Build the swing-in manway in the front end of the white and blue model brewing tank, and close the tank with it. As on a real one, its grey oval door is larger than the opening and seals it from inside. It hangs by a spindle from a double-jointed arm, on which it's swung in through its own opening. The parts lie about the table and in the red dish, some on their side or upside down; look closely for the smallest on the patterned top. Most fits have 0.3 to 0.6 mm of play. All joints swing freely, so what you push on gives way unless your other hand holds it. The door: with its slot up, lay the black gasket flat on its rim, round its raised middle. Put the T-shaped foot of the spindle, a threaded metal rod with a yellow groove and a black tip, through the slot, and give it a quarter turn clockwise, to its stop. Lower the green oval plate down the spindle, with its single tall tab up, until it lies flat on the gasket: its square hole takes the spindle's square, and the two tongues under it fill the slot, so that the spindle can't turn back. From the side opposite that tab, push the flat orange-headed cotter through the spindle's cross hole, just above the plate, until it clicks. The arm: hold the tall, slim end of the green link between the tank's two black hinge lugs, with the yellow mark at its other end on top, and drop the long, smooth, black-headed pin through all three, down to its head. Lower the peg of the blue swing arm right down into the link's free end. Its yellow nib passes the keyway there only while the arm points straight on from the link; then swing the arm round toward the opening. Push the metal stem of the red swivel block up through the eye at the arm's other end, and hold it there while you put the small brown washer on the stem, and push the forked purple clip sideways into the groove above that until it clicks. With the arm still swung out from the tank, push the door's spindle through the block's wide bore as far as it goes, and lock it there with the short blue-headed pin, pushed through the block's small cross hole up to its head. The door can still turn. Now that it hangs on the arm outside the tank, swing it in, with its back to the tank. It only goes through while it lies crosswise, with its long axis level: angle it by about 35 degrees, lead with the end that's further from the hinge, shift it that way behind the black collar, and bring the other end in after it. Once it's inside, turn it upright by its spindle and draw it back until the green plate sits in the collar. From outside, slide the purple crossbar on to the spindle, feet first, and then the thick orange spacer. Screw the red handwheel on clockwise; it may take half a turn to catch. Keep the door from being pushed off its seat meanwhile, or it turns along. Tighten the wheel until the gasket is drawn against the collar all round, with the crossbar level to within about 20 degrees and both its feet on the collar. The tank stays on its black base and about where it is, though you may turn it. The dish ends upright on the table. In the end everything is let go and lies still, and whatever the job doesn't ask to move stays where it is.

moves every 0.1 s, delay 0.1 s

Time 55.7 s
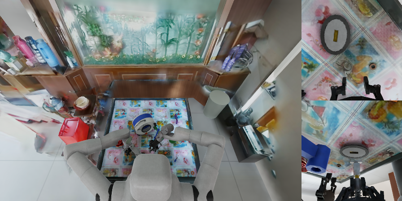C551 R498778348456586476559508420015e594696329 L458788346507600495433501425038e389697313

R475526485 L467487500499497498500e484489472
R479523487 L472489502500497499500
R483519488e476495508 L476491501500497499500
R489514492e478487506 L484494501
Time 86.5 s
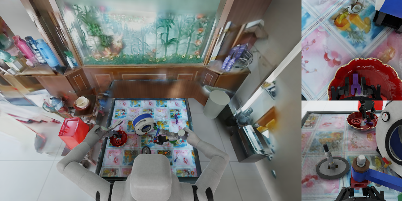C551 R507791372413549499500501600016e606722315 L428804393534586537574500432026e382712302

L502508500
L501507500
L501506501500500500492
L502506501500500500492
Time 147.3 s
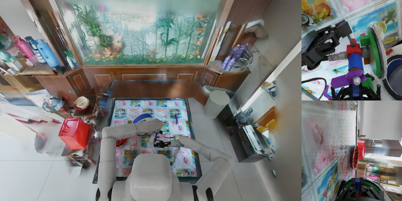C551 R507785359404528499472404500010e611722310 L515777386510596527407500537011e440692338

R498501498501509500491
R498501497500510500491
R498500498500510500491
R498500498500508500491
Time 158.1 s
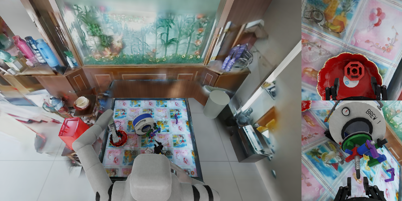C551 R511779362478544587561437547026e595762269 L425795377511597477409501459069e403697325

R500498501
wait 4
R499501507 L500510498
R498503511 L501518497
R497505512 L503519496
R498503507 L503511499
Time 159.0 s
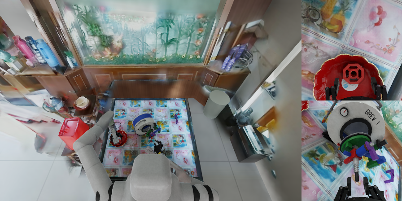C551 R511780365479543588562436546026e594762271 L425800376510597477409500459069e403698325

R498502506499500500500 L502509500
R498503506 L502509500500501500500e498511499
R498502506 L503509499e497511498
R498503505 L504508499
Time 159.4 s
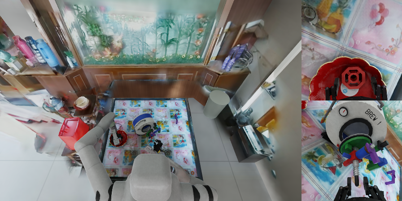C551 R511781368479544587562437547026e593763273 L425804376509597477408499460069e403702326

R498502504 L501507499
R499502504 L501505500
R498502504499500500489 L501504500501500499489
R498503505499500500489 L501503499501500500489
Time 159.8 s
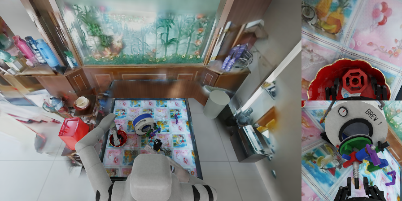C551 R510781369479544587562437547025e593763274 L425807376510597477408500460068e403704326

R499502504500500500490 L502502499500500500489
R500501502500500500495 L502500500500500499495
R499501500
hold
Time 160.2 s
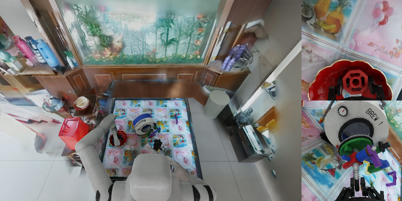C551 R510782371479544587562437547013e592763275 L426808375510597477408500460056e403704326

hold
hold
R500501500500499500488 L501499500500500500460
R500501500500499500488 L501500500500500500460
R501501500500500500492e499501497 L500500500500500500460
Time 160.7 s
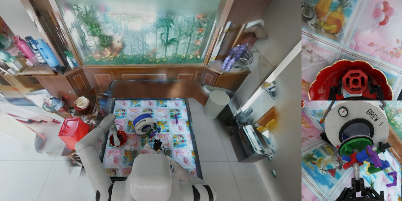C551 R510782371479544587562437547009e592763275 L426808375510597477408500460052e403704326

R500500500500500500492e498501496 L500500500500500500460
R500501499500500500492 L500500500500500500460
hold
hold
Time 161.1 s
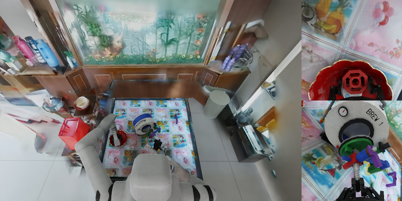C551 R510782371479544587561436547009e591764274 L426808375510597477408500460052e403704326

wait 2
R499501500496502507492
R498501500493503514492
R498501499492504517492
R499501499492504517492
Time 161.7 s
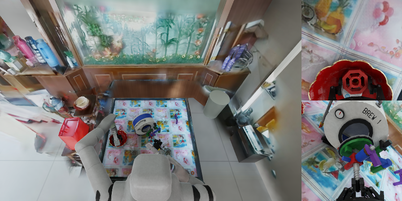C551 R509782371475546585570448549009e590765271 L426808375510597477408500460052e403704326

R498501499491504517492
R498501499491504517492
R497500499491504516492
R498500499491504516492
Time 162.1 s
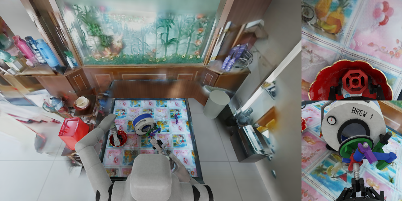C551 R508783371468549581583473549009e586766264 L426808375510597477408500460052e403704326

R497500500491504516492
R498500500491505516492
R497500499491505517492
R497500499492504517492
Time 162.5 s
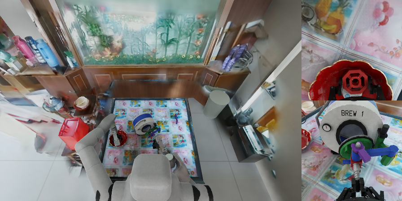C551 R507782371461550577589499546009e581768259 L426808375510597477408500460052e403704326

R497500500492504516492
R498500500491505516492
R498500500492505517492
R497500500492504517492
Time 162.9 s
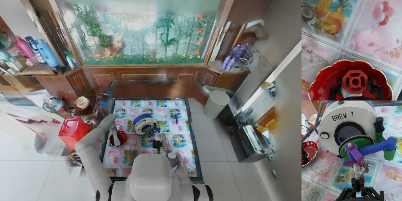C551 R506782370453548574588525539009e574769254 L426808375510597477408500460052e403704326

R497500500492504517492
R498500500493505517492
R498500500493505517492
R497500500493504517492
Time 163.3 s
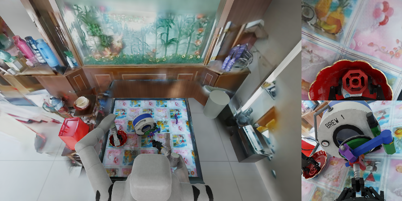C551 R505782370446543573581550530009e568770250 L426808375510597477408500460052e403704326

R496500502494505517492e493499494
R496500502494506517492e496499494
R496501503497506509492
R495500504499506503492
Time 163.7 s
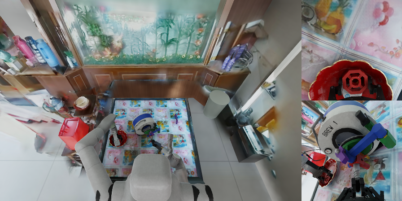C551 R504782371443535574569570520009e564769247 L426808375510597477408500460052e403704326

R493500503499506501492
R493500504499506501492e505501504
R494500503500505501492e513501507
R497500501
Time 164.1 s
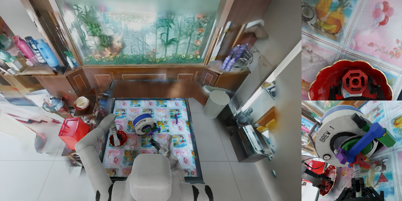C551 R502782373449535579569572513009e562769247 L426808375510597477408500460052e403704326

hold
hold
hold
R497500502500502500492
R494500503500505501492
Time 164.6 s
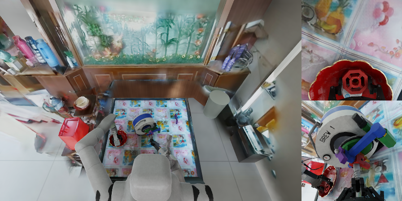C551 R501782373450535580569571512009e564769248 L426808375510597477408500460052e403704326

R492500503500506502492
R493501501500505501492e507501506
R493501500500505501492e511501508
R494501501501504500492
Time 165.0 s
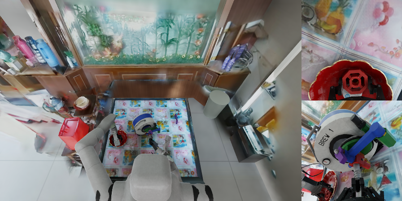C551 R499782375457534584569572506009e562770248 L426808375510597477408500460052e403704326

R493501502500505500492
R493500502500504500492
R492500501500504501492e504502510
R492501501500505501492e507502512
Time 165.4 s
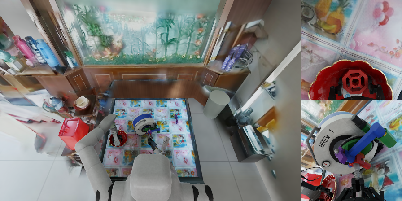C551 R497782376463533587569573502009e561770250 L426808375510597477408500460052e403704326

R492501501500504499492
R493500500500503499492
R492500500500504500492e500502510
R491501500500504501492e502502513
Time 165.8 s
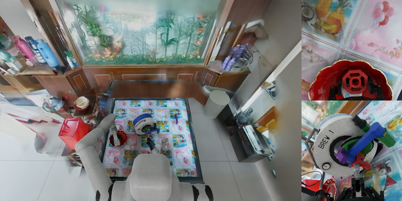C551 R495782376469533589569572497009e561771253 L426808375510597477408500460052e403704326

R490500501500503500492
R493500501
R492500501500503500492e500502512
R492501501500504500492e502502516
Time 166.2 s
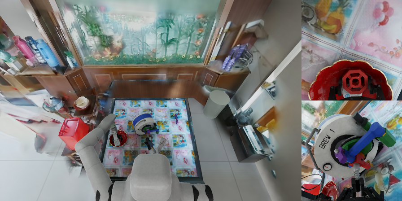C551 R493782377474533591568573493009e560771256 L426808375510597477408500460052e403704326

R491500501
R493500501500501500492
R493500501
R491500501e502501516
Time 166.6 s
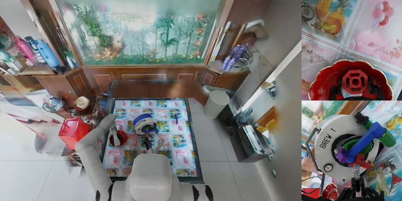C551 R490782377477533592568573491009e560772260 L426808375510597477408500460052e403704326

R491500502500501500492e505501520
R493500502
R496500501
R498500500
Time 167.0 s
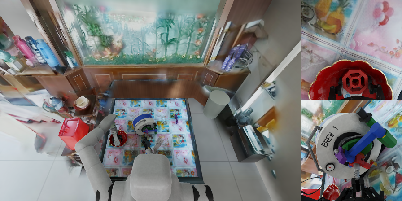C551 R488782378479533592568573490009e561772265 L426808375510597477408500460052e403704326

hold
hold
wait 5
R497501500500495499492
R494501501500490498492
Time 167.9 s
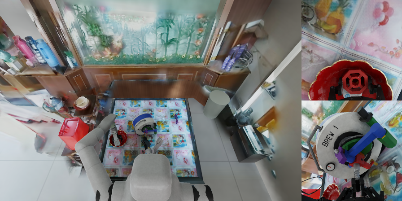C551 R487782378477533592568573491009e562772265 L426808375510597477408500460052e403704326

R499501503500488498492
R503501503501488499492e529496514
R505501502501493499492e521497510
R505501502
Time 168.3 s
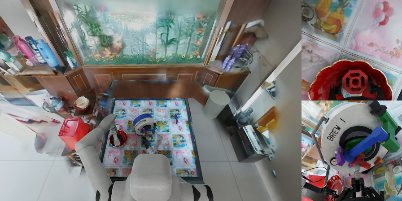C551 R485783378463533587569572502009e568771269 L426808375510597477408500460052e403704326

R503501501
R502501501
R502501501
R502501501
R502501501
R502501501
R502501501
R502501501
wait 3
R503500500499496500492
R505500501498492500492
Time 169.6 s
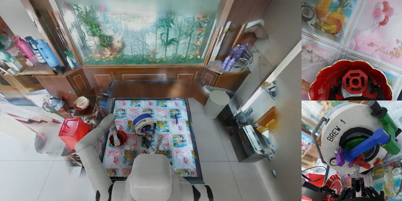C551 R486783379461533586570572504009e571771270 L426808375510597477408500460052e403704326

R508499501499490499492
R507500501499491499492
R507500502499492499492
R507500503500492499492
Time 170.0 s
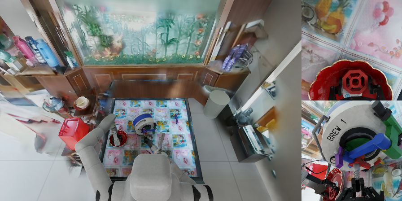C551 R488782379450535579568572511009e578769272 L426808375510597477408500460052e403704326

R508500504500491499492
R508500504500491499492
R506500503501495499492
R506501503501496499492
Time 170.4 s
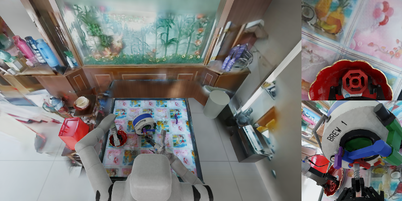C551 R490782380441536572567572519009e584767275 L426808375510597477408500460052e403704326

R504501503501495499492
R506500504501494498492
R506500504500493498492
R505500504500496498492
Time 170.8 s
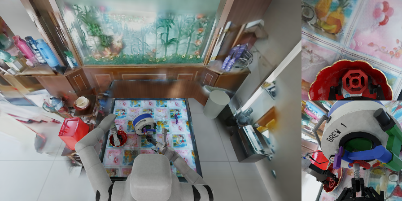C551 R492782380435536567566571525009e588765277 L426808375510597477408500460052e403704326

R505501504504498492492
R504501502507497485492
R503500501508497482492
R503500501508498482492e498498509
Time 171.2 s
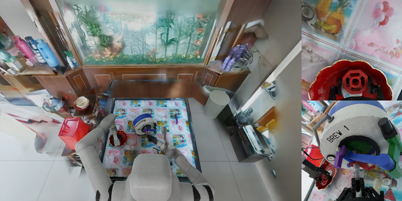C551 R494782382439541567574559532009e590763281 L426808375510597477408500460052e403704326

R501501500508498483492e496500508
R499501499508498483492
R498501498508498483492
R499500499508498483492
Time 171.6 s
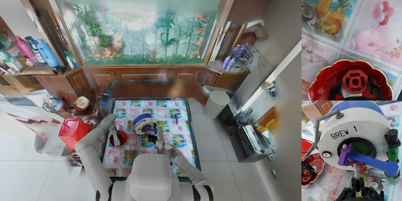C551 R496782383449548572586534538009e590762285 L426808375510597477408500460052e403704326

R499500499508498483492
R498501498508499483492
R497501497508499483492
R496501497508498483492
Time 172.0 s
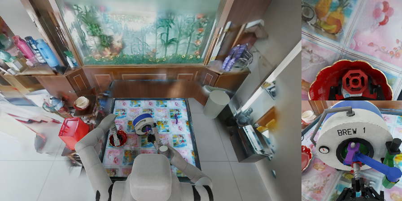C551 R497782384462551577591506541009e588761290 L426808375510597477408500460052e403704326

R496501497508499483492
R496501498508499483492e486503506
R495501497507498483492
R495501497507499483492
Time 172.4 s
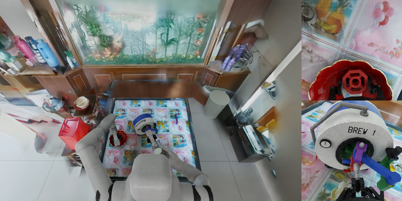C551 R498782384475550583589478540009e584762293 L426808375510597477408500460052e403704326

R496501497508499483492
R496501497508499484492
R495501498508498484492
R495501498508498483492
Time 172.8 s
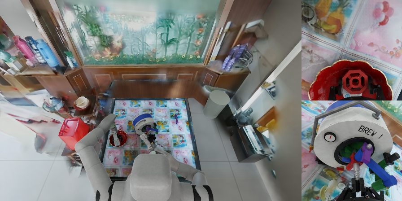C551 R498782384487545589580452536009e579762297 L426808375510597477408500460052e403704326

R496501498508499483492
R495501497508499483492
R495501497504499490492
R494501497
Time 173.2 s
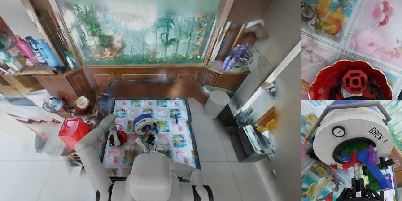C551 R499783384497537593566430529009e576762299 L426808375510597477408500460052e403704326

R495501497
R495501497
R495501497
R495501497
R496501498
R497501498
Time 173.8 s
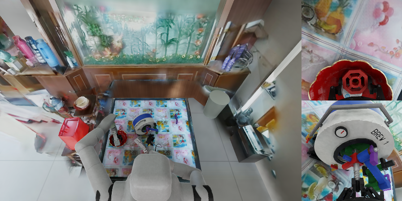C551 R498783384498536593565429529009e575762300 L426808375510597477408500460052e403704326

R498500499
R499500499
R499501499
R499501499
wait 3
R499500497
R499500495499500500492
R500500494
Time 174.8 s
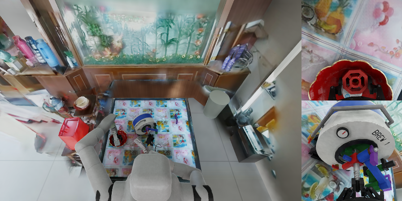C551 R497783383497537593564430530009e575762299 L426808375510597477408500460052e403704326

R501500494
R502500494
R504500495e499506489
R503500497e498505491
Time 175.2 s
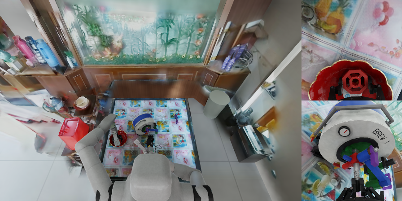C551 R497782381497537593564430530009e575763298 L426808375510597477408500460052e403704326

R501501497
R500500500
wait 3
R500499498500500500514
R500499496500500500511
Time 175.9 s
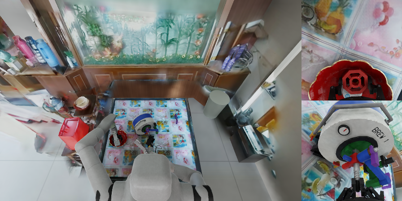C551 R498782381497537593564430530010e575763296 L426808375510597477408500460052e403704326

R500499497500500500508
R501498500
R502494493
R502491485
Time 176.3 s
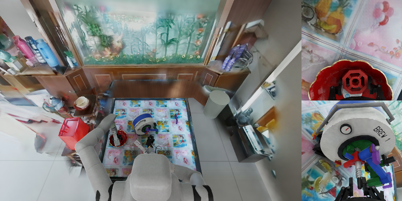C551 R498783379497538592564430531019e575764295 L426808375510597477408500460052e402704326

R515491483 L500487500
R527492486500501501500 L501474500
R548495499497504504526e536496479 L514468494501507500490
R562497510495506507526e544490479 L528469484501514500490
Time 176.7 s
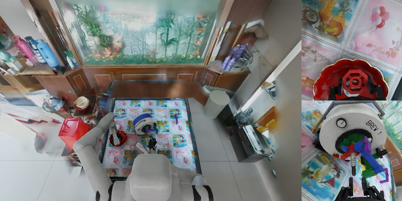C551 R504780373496540592566432532023e581764290 L427801374510597477408500461052e401701325

R565501527494510510517 L543475474500520500490
R559504539493511513500 L551480470500524500490
R552503549493512514500 L557492467500527499490
R550503554493512513500 L558501467501527499490
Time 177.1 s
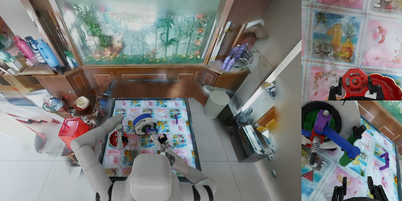C551 R526782383498550587580449531044e593760286 L443793363502597475401500489052e402694324

R546502557493512513500 L558507465500527500490e528494518
R545501558493512513500 L558510464499527500490e535496522
R542501558494512513500 L554510465500527501490
R539500556495511512500 L553511466500525500490
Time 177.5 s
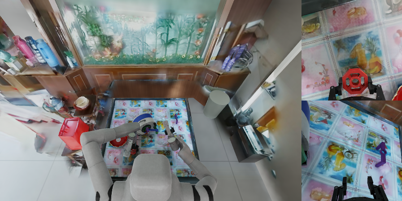C551 R543786404499560580593471523044e595756292 L466796349493597476404500527052e413692331

R534501551495510511500 L550510468499523499490
R532499547495509510500 L545509471499521500490
R527499541496508509500 L539507476499518500490e541502512
R525497537497507507500 L534506478500516500490e538501509
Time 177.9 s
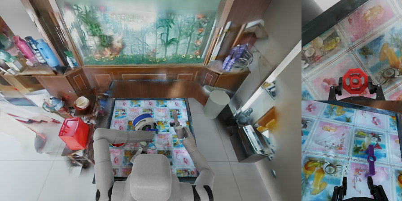C551 R557790422498567574599489513044e592752302 L484800337486597479416500555052e428695337

R519498530497505506500 L525505484500513501490
R516496526498505505500 L522505486500511500490
R512495519499504504500 L516504491500508500490
R508495514500503503500 L512502492500505500490
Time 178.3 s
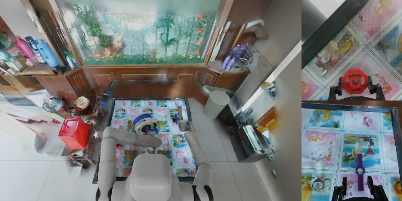C551 R564791432497571571600498506044e590748310 L494802330483597482427500569052e440696339

R505496508 L506501497
R502496504 L503500499
R500496502e503496502
R501496502
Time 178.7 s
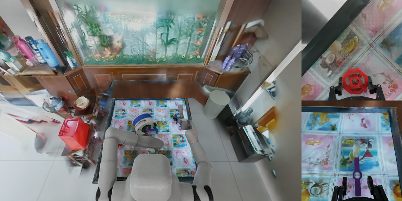C551 R565791434496571570600501505044e589747312 L496802329482597482429500571052e442697339

R505496503
R504496503
R503497502
R503497502
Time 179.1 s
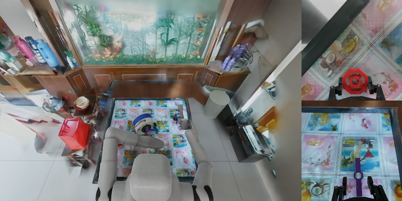C551 R565790434496571571600501505044e590746312 L496802329482597483429500571052e442697339

R503497502
R503497501
R503498501
R503498501
R502498501
R502498501
R502498501
R502498501
R502498501
R502499501
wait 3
L500505500
L500509500500501500490
L500510499500501499490
L499509499
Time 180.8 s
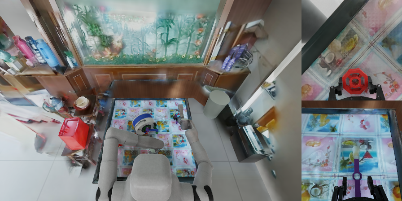C551 R566790435497570571600500504044e590746312 L497804329482597483430500571052e443698339

L498508499500501500490
L498508500
L499508499
L499506499
